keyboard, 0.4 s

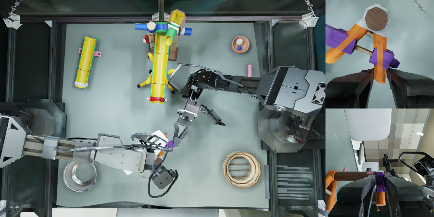R 46 722 -60, -30 2 -95, -1 -100 -2, 9. L -58 717 -65, -2 100 3, -77 0 -64, 15. Camera 854, 0 100 7, 100 0 0

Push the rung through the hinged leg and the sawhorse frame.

R> i14 j4 x9 L> d1 w2 x15
